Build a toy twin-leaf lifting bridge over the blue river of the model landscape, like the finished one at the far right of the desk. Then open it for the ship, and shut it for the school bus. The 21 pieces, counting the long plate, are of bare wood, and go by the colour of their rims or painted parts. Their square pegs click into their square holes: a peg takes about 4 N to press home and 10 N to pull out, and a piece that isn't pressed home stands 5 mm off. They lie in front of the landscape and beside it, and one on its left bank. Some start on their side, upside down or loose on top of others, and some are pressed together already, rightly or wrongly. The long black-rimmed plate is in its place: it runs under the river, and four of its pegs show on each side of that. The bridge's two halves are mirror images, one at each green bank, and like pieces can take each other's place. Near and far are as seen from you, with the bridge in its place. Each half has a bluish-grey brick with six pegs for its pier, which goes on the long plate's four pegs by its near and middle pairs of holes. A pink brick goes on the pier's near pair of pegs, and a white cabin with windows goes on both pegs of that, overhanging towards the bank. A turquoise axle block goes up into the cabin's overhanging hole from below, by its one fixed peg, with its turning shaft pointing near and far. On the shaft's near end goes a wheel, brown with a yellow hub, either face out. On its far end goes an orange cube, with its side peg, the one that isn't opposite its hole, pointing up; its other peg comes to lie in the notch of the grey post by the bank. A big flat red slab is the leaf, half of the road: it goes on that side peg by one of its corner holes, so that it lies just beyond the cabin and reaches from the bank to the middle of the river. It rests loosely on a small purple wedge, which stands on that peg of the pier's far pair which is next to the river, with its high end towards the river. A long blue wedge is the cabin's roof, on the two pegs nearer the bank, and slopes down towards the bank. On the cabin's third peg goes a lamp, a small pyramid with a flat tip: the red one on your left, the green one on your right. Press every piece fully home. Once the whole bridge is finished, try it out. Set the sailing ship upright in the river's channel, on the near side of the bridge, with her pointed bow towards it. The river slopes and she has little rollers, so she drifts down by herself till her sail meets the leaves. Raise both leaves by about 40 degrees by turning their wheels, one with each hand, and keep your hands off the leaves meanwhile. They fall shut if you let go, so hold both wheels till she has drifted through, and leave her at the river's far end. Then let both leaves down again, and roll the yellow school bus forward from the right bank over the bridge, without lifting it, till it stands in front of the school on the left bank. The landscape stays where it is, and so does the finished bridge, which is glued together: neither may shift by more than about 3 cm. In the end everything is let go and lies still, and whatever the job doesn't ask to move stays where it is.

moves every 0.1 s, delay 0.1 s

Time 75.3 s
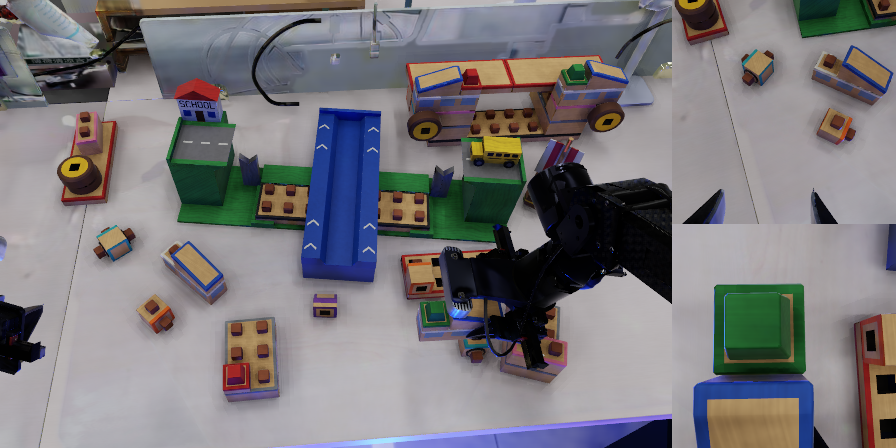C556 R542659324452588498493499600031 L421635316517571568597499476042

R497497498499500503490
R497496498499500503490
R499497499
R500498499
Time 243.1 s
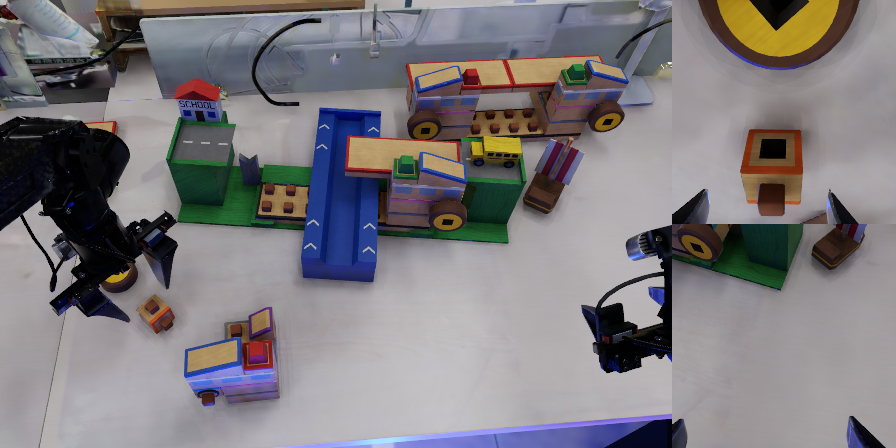C556 R576635320479570568596500529074 L442670331519597483565501576058

L504518500
L502510501
L501504502
hold
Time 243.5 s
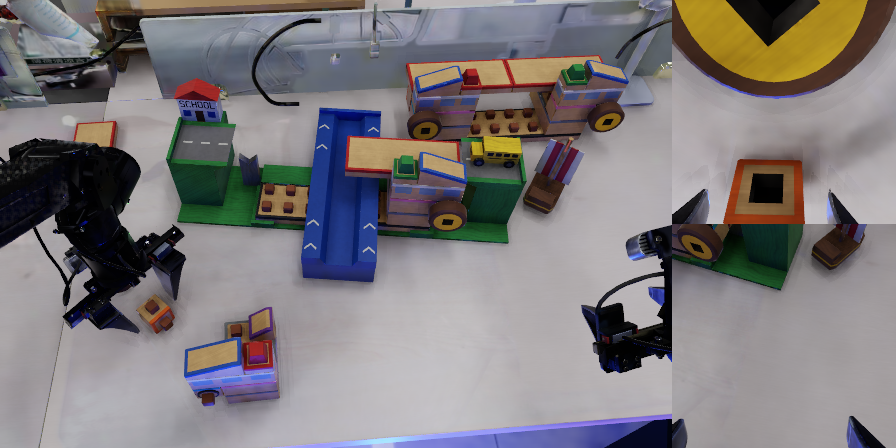C556 R576635320479570568596500529074 L443674331519597483564500576058

hold
hold
L500501501501500500460
L500500501500500500460
L500500500500500500460
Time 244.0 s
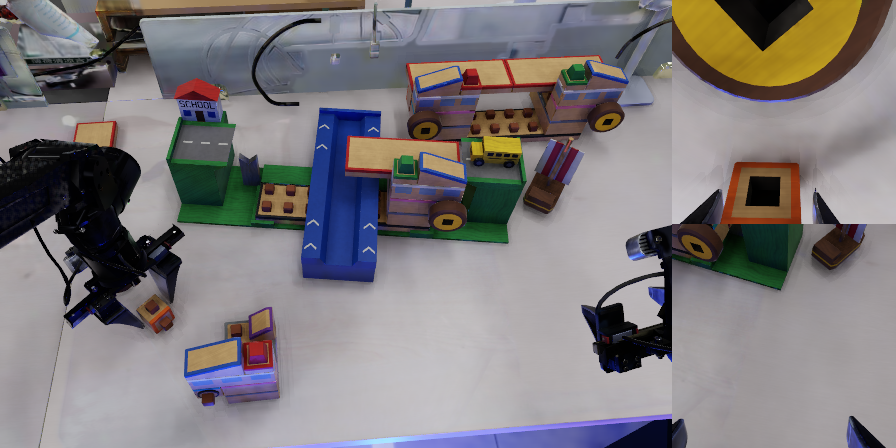C556 R576635320479570568596500529074 L443674331519597484564500576031

L500500500500500500470
L500500499500500500470
L500500499500500500470
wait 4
R486499500503495499460 L501490500
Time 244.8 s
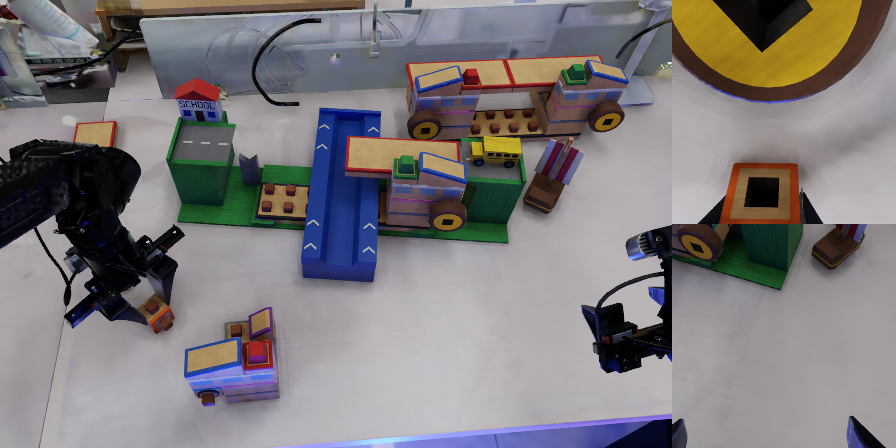C556 R576635320479570568596500529074 L443674331519597484564500576031

R472498501506490498460 L502480499
R459499501509484498474 L516471499501499495490
R454499502511482497493 L529469498501498491490
R450497502512481497500 L546470496501496485490
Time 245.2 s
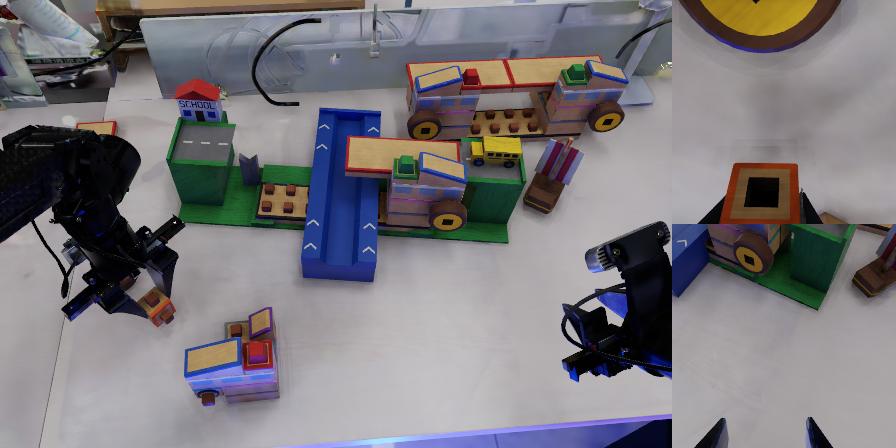C556 R564634319468565569589495545034 L446667331522596484564498577031

R448496503513481497500 L555472496500495482490
R447496504513480497500 L560472497501494481490
R447496504514480497500 L560472499501494480490
R447496504514480496500 L560471500502494480490
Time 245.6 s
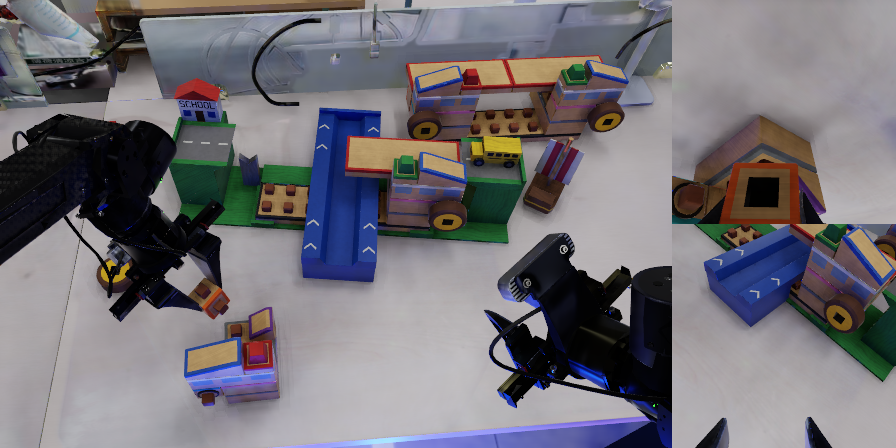C556 R539634318447555565569483570034 L469656330544589488557483580031

R447494504515479496500 L560471500502494480490
R449494504514481497500 L558471499502495481490
R451495504514482498500 L555472499501495481490
R462497508511488499500 L544476501501495484490
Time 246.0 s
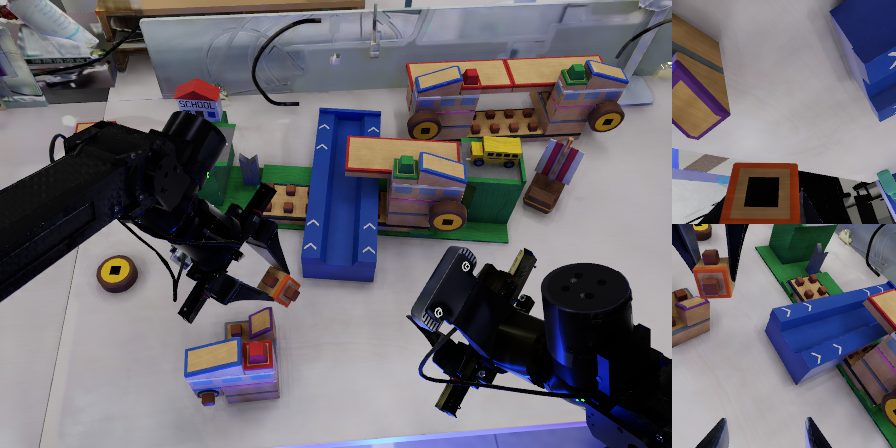C556 R521634318434549557549470582034 L488648329561579493548470582031

R471498511508493500500 L535480502501496487490
R484497508505497500500 L520487502501498492490
R495496504503499500500 L509491502501499495490
R500496503 L503494502501500497490
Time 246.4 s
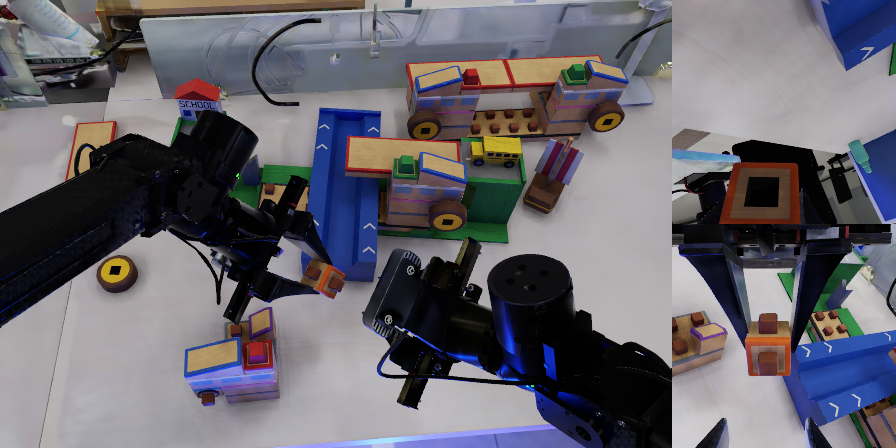C556 R512635320429546553540464584034 L499644329570572496541465584031

R500497502 L503494502
R500498502 L503494502
R500498501 L502494502
R500498501 L502495502
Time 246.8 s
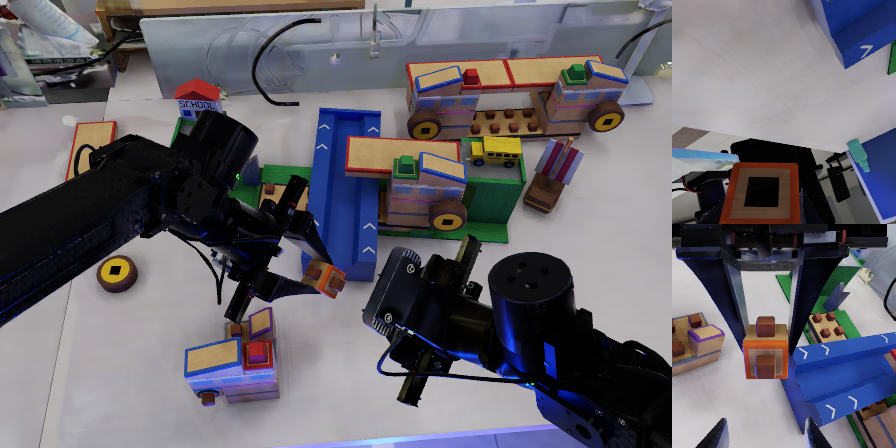C556 R512634320429546554540463584034 L499644329570571496540464584031

L502496501
L501498500
hold
hold
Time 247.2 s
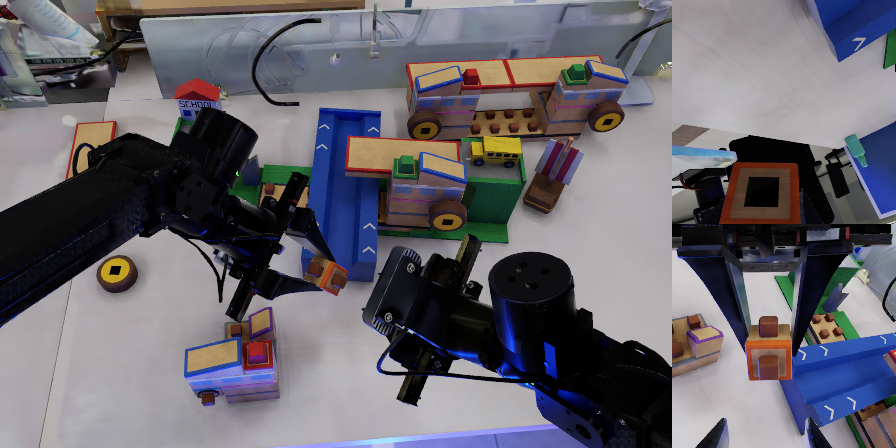C556 R512634320429545554540463584034 L500642330571570497540463584031

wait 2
R492504506
R485508511
R482511514
R482510514
